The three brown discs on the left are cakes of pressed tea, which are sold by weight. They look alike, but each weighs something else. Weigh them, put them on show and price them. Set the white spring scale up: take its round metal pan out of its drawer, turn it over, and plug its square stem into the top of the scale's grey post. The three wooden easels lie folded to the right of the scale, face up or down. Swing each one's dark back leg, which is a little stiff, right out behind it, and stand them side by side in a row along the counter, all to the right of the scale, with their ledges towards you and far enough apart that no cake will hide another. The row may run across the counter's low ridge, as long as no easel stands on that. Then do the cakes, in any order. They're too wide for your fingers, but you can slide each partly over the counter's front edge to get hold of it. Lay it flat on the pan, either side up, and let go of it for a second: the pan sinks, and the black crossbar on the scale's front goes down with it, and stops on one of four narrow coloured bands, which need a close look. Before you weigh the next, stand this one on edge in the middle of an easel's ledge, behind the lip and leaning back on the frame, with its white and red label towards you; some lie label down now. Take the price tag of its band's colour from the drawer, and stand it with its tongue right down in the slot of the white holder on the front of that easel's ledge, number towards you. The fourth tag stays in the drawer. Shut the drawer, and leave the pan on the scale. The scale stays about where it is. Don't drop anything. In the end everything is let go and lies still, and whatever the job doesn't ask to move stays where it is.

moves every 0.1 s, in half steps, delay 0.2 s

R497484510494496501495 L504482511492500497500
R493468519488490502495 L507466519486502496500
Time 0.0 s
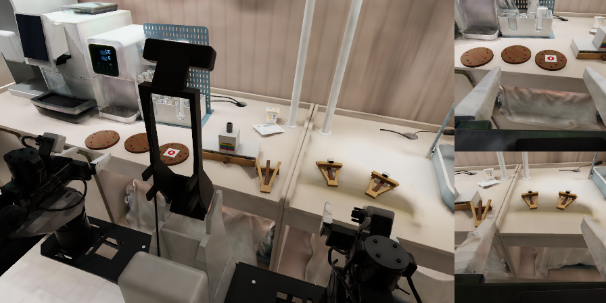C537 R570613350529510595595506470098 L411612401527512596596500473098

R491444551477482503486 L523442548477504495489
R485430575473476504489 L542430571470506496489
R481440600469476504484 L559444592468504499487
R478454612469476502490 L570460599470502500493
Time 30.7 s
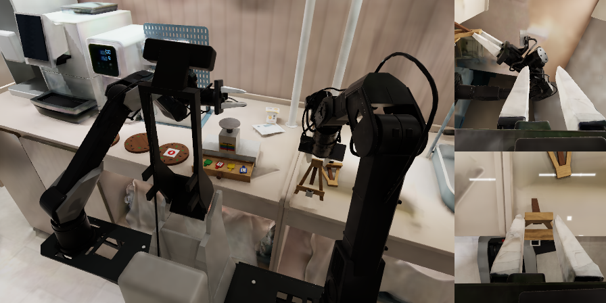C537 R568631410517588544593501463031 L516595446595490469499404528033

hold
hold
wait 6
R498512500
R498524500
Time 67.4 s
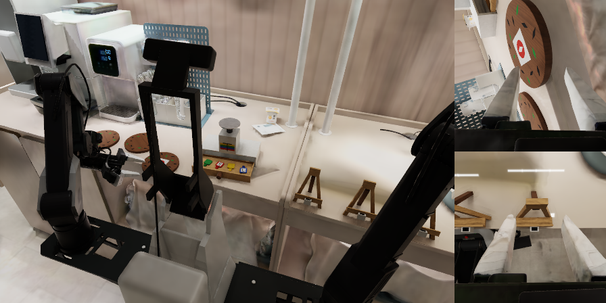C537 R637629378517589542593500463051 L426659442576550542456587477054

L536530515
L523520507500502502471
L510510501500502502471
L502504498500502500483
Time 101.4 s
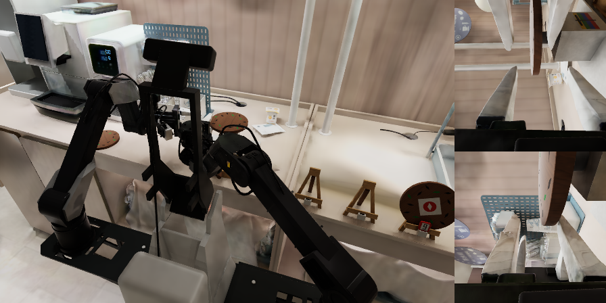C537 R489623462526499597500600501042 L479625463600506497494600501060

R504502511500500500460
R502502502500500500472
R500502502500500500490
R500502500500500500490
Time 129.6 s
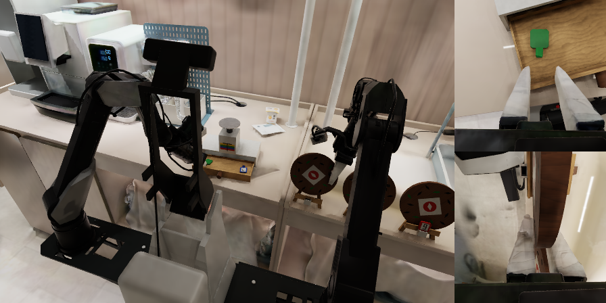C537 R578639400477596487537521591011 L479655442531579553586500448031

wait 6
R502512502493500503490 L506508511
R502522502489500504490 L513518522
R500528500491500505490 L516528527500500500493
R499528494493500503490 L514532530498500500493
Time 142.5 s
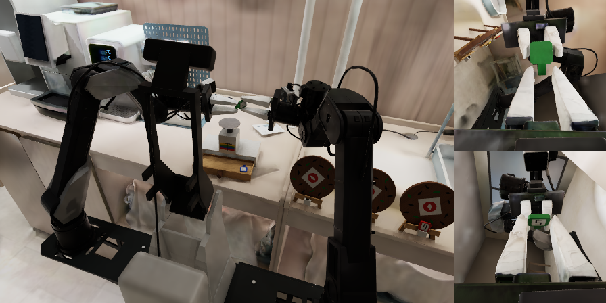C537 R512591430406495532501598518025 L509592426597500476494403478024

L475502504
L450506511502498502500
R516516490501512496500 L450550513516480527500
R531530480499526494500 L463586507532466547500
R560558460495546481500 L475608488536460560500
R582572449494560469500 L483616481539458562500
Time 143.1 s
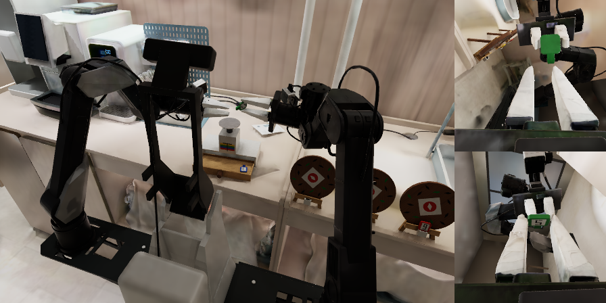C537 R513593430407496537503598518025 L503599429598512486507406467024

R592582437486562456500 L485622476539460564506
R588586434483558447500 L485622476539460564506
R586582434481548439500 L488622474539462562505
R584580435477542434500 L490628474541462565500
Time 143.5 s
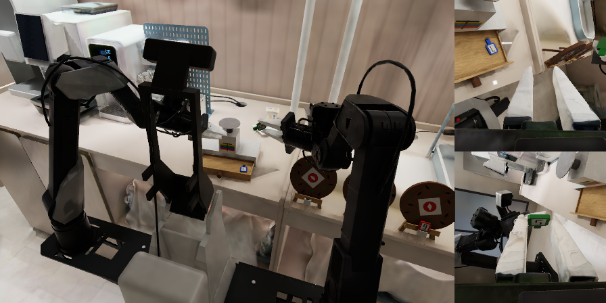C537 R528607422431518570534594509025 L498621429582550527557432454027

R582578437472534427500 L492628475539464564500
R578576439471526423500 L494624475539466562500
R577574441465518420500 L497598479530474547500
R575572442461512420500 L501576482519482535500
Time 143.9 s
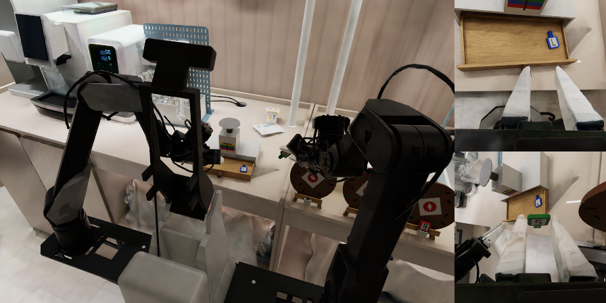C537 R547623411473555579573565480025 L494644428541564565591478464030

R565570455464506428500 L501536492510490518500
R555570470468502439500 L505512497
R534568491479500467500
R515562508489500490500
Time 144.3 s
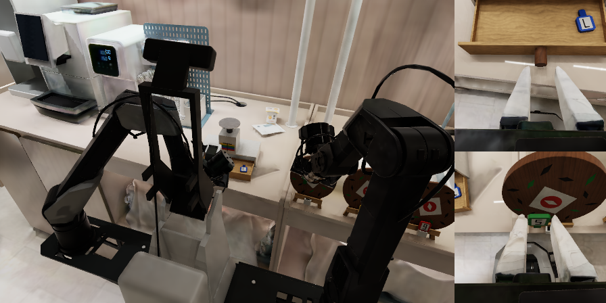C537 R562637401516575565592512463025 L494656425521562576596501473030

R506534511
R504514503
hold
hold
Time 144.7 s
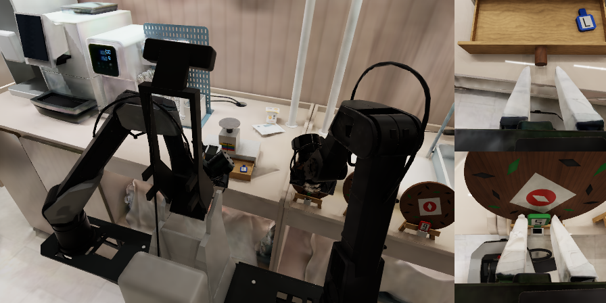C537 R565647402524578558593499463025 L494656425520562576596501473030

hold
R499510496 L504512513
R496520489504502499500 L510524530
R496528485 L513530548
R494534483 L511532560
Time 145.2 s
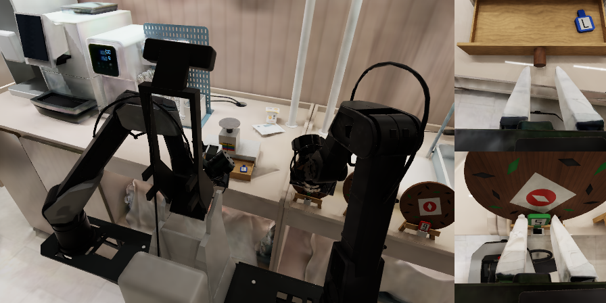C537 R565647402524577560593500463025 L495656426521561576596501473030

R497520492 L515520567
R499510494 L516510571
R500504498498500502518 L516504573
R500502498500500502518 L514502573
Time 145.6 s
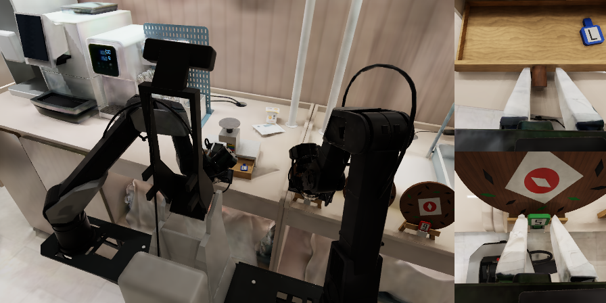C537 R564651400525576560593499462025 L498660437521562576596501472030

R500502500500500500512 L511504560
L507504550
R496488487 L505506535
R491474477 L502506529
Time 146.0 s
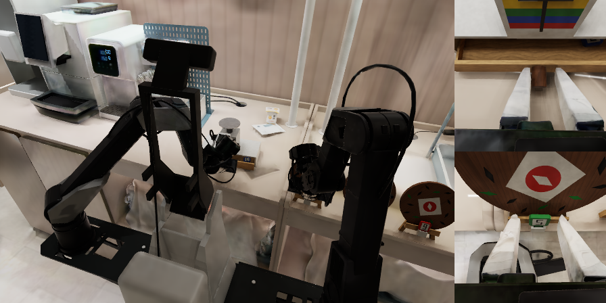C537 R564651400524576560593500463042 L502660448521561576596501473031

R483448461500500500507 L499504518
R479434452500500500507 L497506510
R481438463502498500512 L490502484500500500513
R485452476504498501508 L485500461500500500513
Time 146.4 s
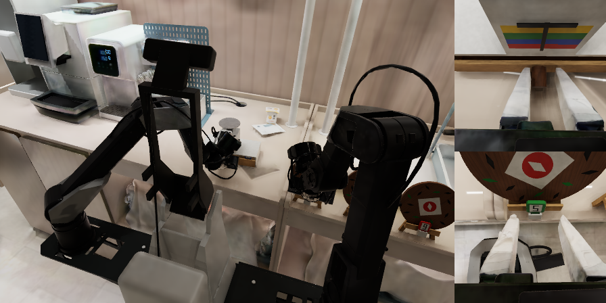C537 R562646393525578558592499461046 L503660452521561576596501473031

R492476487502498500505 L479464438500500500520
R497492495 L485426425500502500513
L488420442500502498512
L492438458500502498506
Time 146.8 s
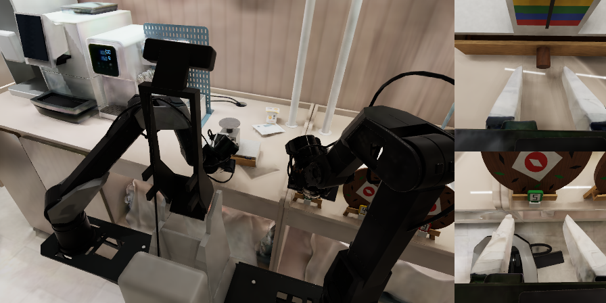C537 R560638389524577559593500462056 L499657445520562576597501474051

L493474481
L495494493
hold
L498504498
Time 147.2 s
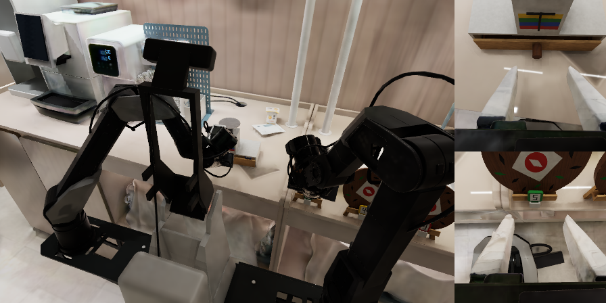C537 R560638389524577559593500462056 L498646438521561576596499473059

L498504500
L498504500
hold
hold
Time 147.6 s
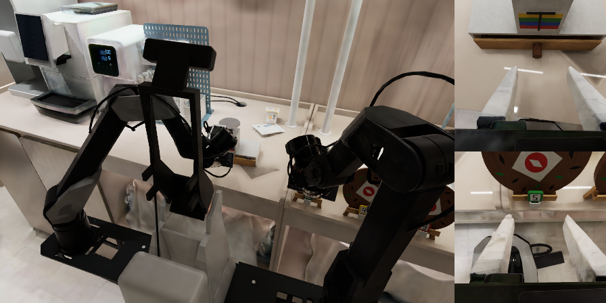C537 R560638389524577560593500462056 L498646438521561576596500473059

hold
hold
hold
hold
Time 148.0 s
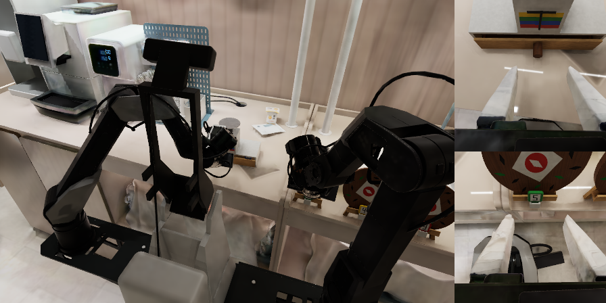C537 R560638389524577560593500462056 L498647438521561576596500473059

hold
hold
hold
hold
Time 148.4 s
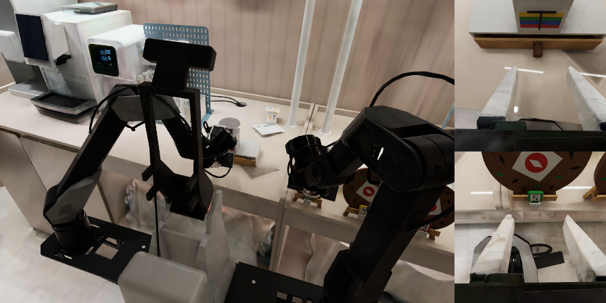C537 R560638389524577560593500462056 L498647438521561576596500473059

done
